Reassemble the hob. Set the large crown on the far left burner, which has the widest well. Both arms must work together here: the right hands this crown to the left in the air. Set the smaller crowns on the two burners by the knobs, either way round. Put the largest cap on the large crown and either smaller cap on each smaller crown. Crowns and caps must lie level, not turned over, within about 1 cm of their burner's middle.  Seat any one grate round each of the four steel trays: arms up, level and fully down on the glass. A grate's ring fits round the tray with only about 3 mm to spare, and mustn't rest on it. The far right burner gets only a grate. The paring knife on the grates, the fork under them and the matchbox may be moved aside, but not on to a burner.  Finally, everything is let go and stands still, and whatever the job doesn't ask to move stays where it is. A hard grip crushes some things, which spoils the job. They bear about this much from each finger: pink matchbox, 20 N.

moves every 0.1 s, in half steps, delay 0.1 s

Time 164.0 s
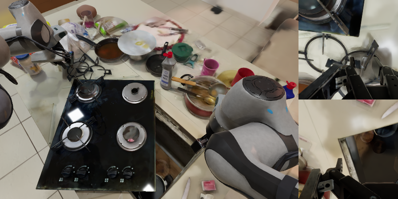C557 R556648292500600499412499452088e590526192 L393663403506599512400506498035e408565281

L465512543508548503500e483552524
L470510536506540503500e484546520
L477508527504532503500e488536516
L486504520504522501500e493526511
L496502513502514502500e497516506
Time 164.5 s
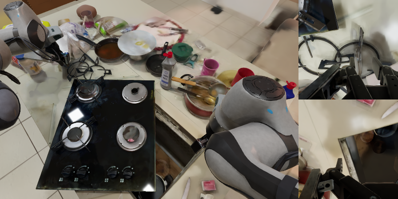C557 R556648292500600499412499452088e590526192 L386665409507599515403503522035e406572284

L501500508500508500500
L502498504
L502496504
L502498502
hold
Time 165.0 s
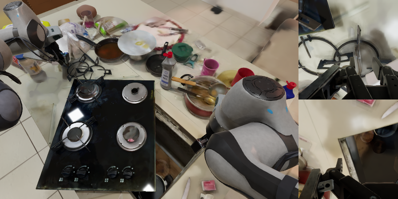C557 R556648292500600499412499452088e590526192 L386665410507599515403503525035e405574285

hold
hold
hold
hold
hold
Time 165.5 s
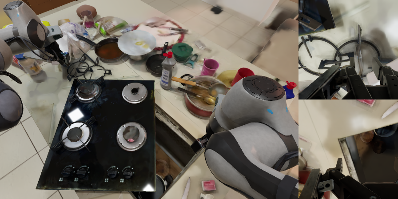C557 R556648292500600499412499452088e590526192 L387665410508599515403504526035e405575285

hold
L502528504
L503558510
L504558512
L502572518
L503578524
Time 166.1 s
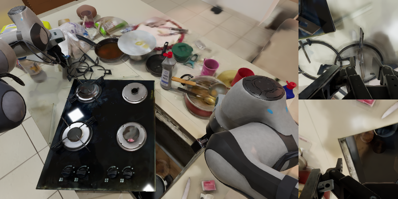C557 R556648292500600499412499452088e590526192 L387673409508599513403505526035e405579287

L503570526
L503560524
L501536520506500501500
L500514514506500501500
L501500510
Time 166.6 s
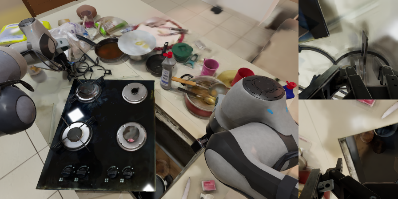C557 R556648292500600499412499452088e590526192 L388684411509599513403505526035e404586289

L501494506
L501494506
L501494504
L501494504
L501494504
L502496502502500502465
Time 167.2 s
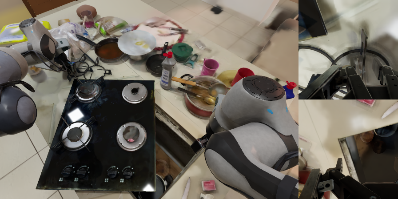C557 R556648292500600499412499452088e590526192 L387683412508599515403504526035e404587289

L502498500500500502465
L503498496500500500467
L503498496500500500483
L503498496
L503498496
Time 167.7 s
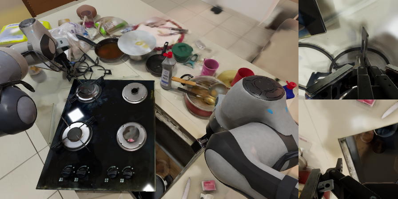C557 R556648292500600499412499452088e590526192 L387683413508598516403504526004e404587289

L503498496
L503498496
L503498496
L501498496
hold
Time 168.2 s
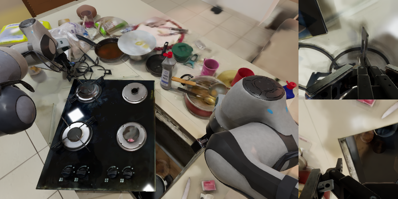C557 R556648292500600499412499452088e590526192 L388683412508598515403504526004e405586289

L504494498498498502497
L508488497
L513484494499496504497
L513480492497494504497
L516480486496494502497
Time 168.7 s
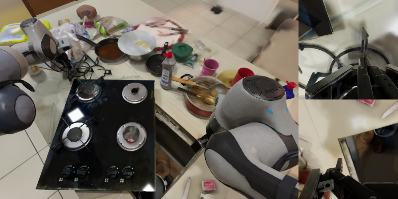C557 R556648292500600499412499452088e590526192 L391682412508599515404504526004e406583289

L518482480494492503497
L521486473494494501497
L522488471492494499497
L515484472491492493497
L507478473492492485497
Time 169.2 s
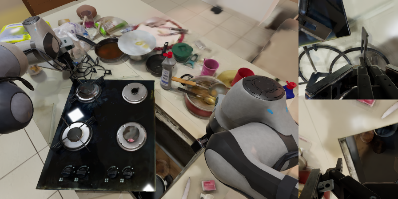C557 R556648292500600499412499452088e590526192 L396680408509599512404506526004e407579287

L495474476491490477497
L485470478490492471497
L479468480490494469497
L478466487490494467497
L481464492492494467497
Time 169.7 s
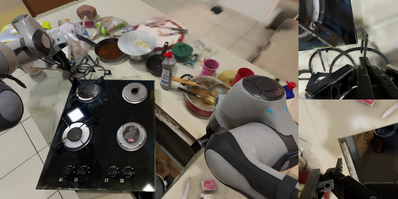C557 R556648292500600499412499452088e590526192 L395676402524597506405522520004e403576285

L484464498492494467497
L500462500493492475497
L512462500492488483497
L524456501496488497497
L532446498497488504497
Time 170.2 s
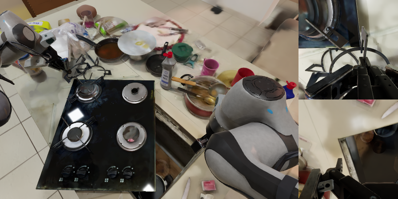C557 R556648292500600499412499452088e590526192 L395669399536593503408535514004e399574283

L536428495503492520497
L533416494508496533497
L525420489509500541497
L516426484508500543497
L500452484504498532497
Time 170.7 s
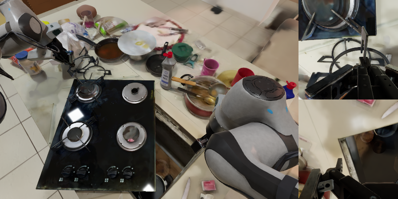C557 R556648292500600499412499452088e590526192 L404655400523597509404522516004e406564280

L484478488503496522497
L473498493500496514497
L467508498499494510497
L470508504499496510497
L475502507499496510497
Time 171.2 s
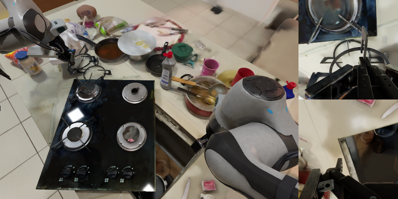C557 R556648292500600499412499452088e590526192 L405652397517598509403515516004e410557276

L483498508501496506497
L491498509
L495498509
L497498508
L499498506
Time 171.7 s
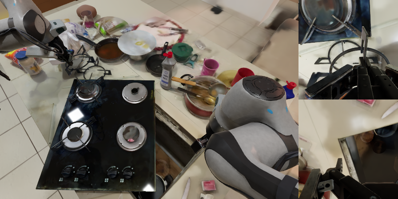C557 R556648292500600499412499452088e590526192 L403652398514599510402513515004e410558276

L499498506
L501500506
L501502504
L500504502
L500504502
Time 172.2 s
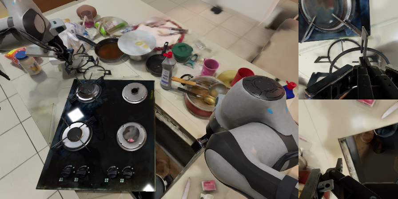C557 R556648292500600499412499452088e590526192 L402652398514598511402512515004e410558276

hold
hold
hold
hold
hold
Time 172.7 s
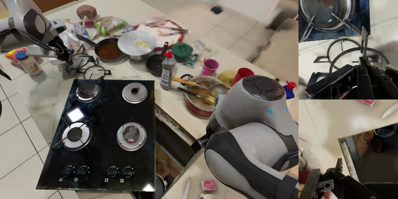C557 R556648292500600499412499452088e590526192 L402652399514598510402512515004e410558277

hold
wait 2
L520500495500504502497e510494497
L571504487502516504497e529480488
L643508469505532505497e557460474
L718512440507550507497e585438455
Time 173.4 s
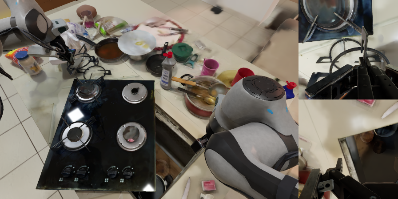C557 R556648292500600499412499452088e590526192 L409653399514599509403512519004e413557276

L767516399511562511497e602416428
L697508402509548509497e576422430
L685506369511550509497e569412410
L664506346511554509497e557410398
L657508328513560510497e552412388
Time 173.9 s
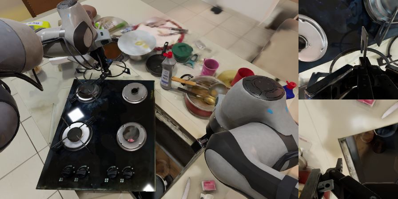C557 R556648292500600499412499452088e590526192 L456656386514599510414507551004e428550269

L641510327513554508497e542418390
L592504357511540507497e526434406
L532498405509524505497e507452432
L487494447506514503497
L469492476506506501497
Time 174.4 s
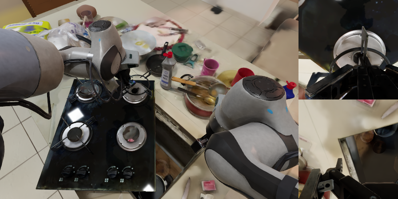C557 R556648292500600499412499452088e590526192 L479658364513599510429503570004e436541258

L470494486506504501497
L480496484506504501497
L486496482504504499497
L487496479
L490498481
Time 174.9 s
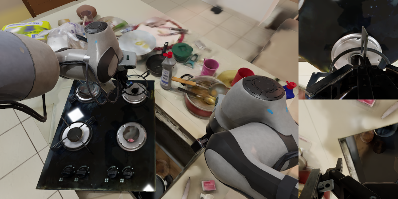C557 R556648292500600499412499452088e590526192 L476658364513598512430501571004e435540256

L492498487
L497500494
hold
L502504504
L505504505
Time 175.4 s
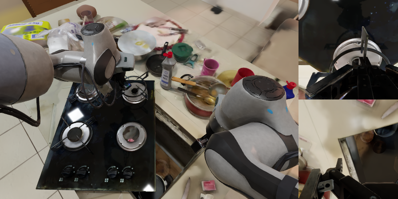C557 R556648292500600499412499452088e590526192 L474657362513598512430500571004e434538254

L505504505
L505504505
L505504505
L505504505
L505504505
L505504505
L505502505
L505502505
L505500505
L505498505
L504498503
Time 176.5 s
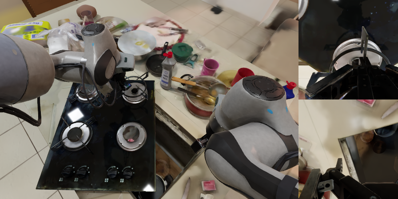C557 R556648292500600499412499452088e590526192 L474658362513598512430500571004e434539254

hold
hold
hold
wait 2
L500528500
L502556500498500502497
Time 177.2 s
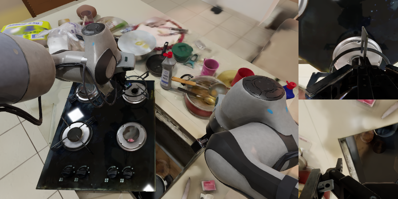C557 R556648292500600499412499452088e590526192 L475658363513598512430501571004e435540256

L502566502
L502566504
L502552504
L502536504
L502518504
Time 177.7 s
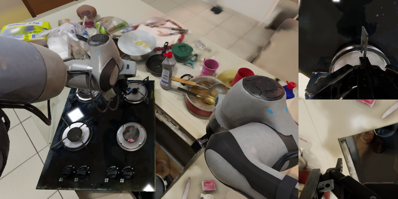C557 R556648292500600499412499452088e590526192 L475669362512599511430501571004e436543260

L502504504
hold
hold
hold
hold
L500498500502502500532
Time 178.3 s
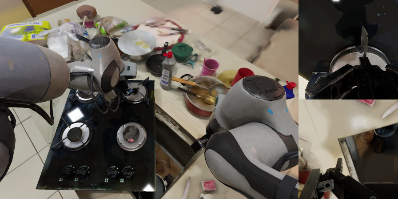C557 R556648292500600499412499452088e590526192 L475670363512599511430501571004e436543261

L500498500502502500532
L500500498500500500531
L499500496498500500518
L499502494498500502505
L499502494
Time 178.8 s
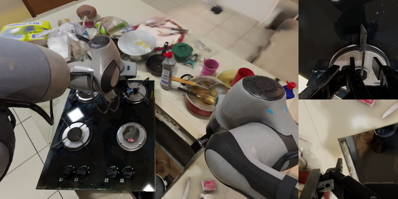C557 R556648292500600499412499452088e590526192 L475670364513598512430500571035e436543261

L499502494
L499502494
L499502494
L499502496
L498500496
hold
L496476501
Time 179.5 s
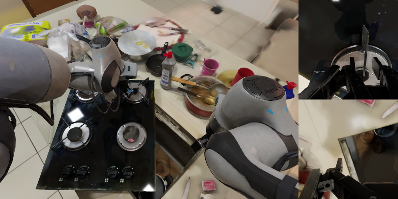C557 R556648292500600499412499452088e590526192 L476670363513599511430501572035e436543260

L494452501
L494426501
L494408501
L494426499
L492454499
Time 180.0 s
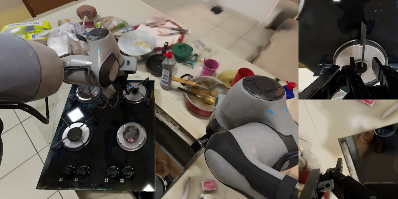C557 R556648292500600499412499452088e590526192 L476660363513599511430502572035e435541257

L492482499
L492500499
L492504499
L492504499
L494504499
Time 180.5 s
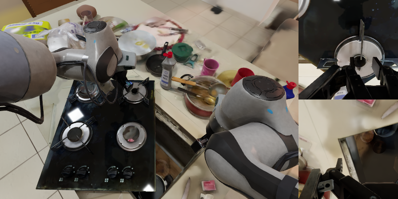C557 R556648292500600499412499452088e590526192 L476657363513599511430501572035e435539255

L496504499
L498504498
hold
hold
hold
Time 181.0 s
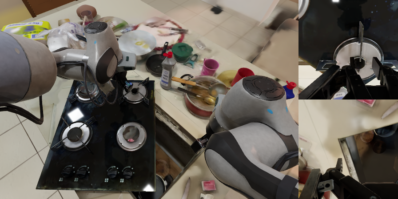C557 R556648292500600499412499452088e590526192 L475657362512599511430500571035e434540256

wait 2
L493500511500496498500e499502504
L476500531498488500500e496512519
L450500563496476501500e491526539
L418502597492462501500e484544565
L383506626486450504500e475564588
L351512644484442504500e465582605
L331518647482436504500e454598613
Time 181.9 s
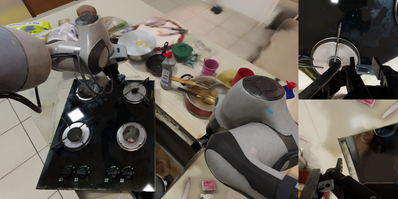C557 R556648292500600499412499452088e590526192 L458657375507599509414501552035e431544262

L322522638484434504500e448606612
L326524619485436506500e445608602
L343522597486442504500e445602586
L372516573490452503500e452590569
L416510553492466501500e464570549
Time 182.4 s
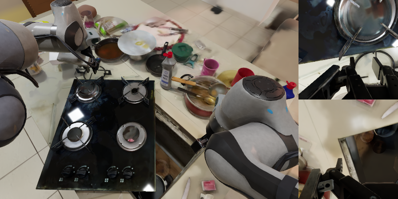C557 R556648292500600499412499452088e590526192 L423661393499600502401498513035e423557276

L460506533496482499500e478548531
L493500521498492496500
L508498513
L509496509
L507496507
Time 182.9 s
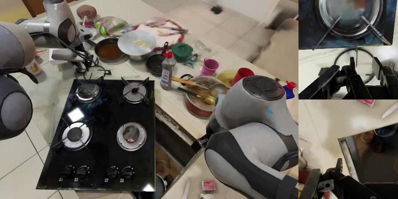C557 R556648292500600499412499452088e590526192 L417662397498600501400497505035e420563281

L507498507
L505500507
L501502508
L499504504
L498502502
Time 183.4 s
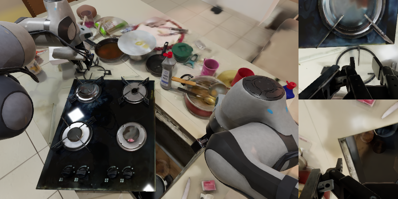C557 R556648292500600499412499452088e590526192 L418661398499600500400499505035e420564281

hold
hold
L502498498
hold
hold
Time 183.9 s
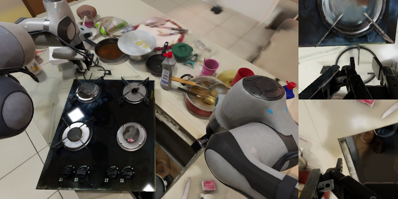C557 R556648292500600499412499452088e590526192 L418662398500600500400500505035e419566282

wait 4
L499522508
L499544520
L500572530
L499592542
L500590544500500502500
L499582540
L498572534
